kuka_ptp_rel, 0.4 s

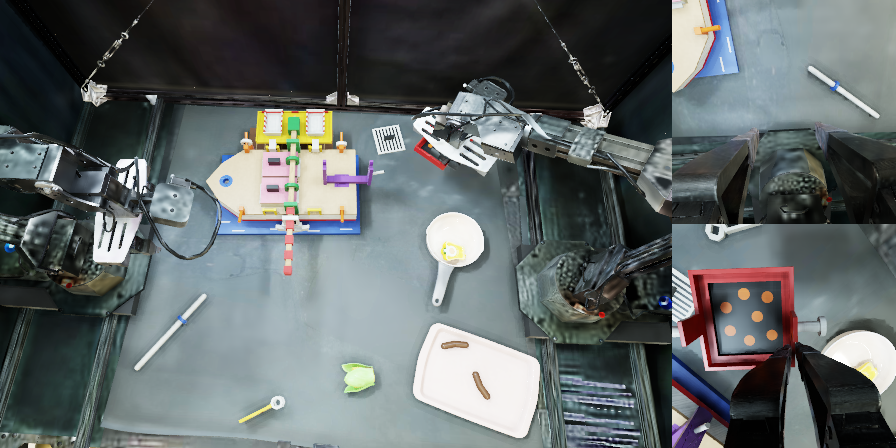R joints -33 -1 21 -15 71 100, 219 -216 141, 20 -16 -97, -60 -80 1, 3. L joints -1 -37 33 1 84 -1, 9 276 236, 0 -17 -99, -100 0 0, 45. Camera -208 -18 899, 35 2 -94, 6 -100 0

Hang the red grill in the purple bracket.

R: PTP_REL {A1 5.95, A2 5.20, A3 -17.65, A4 0.85, A5 9.48, A6 -13.00}
R: GRIP(0.0)
L: GRIP(45.1)
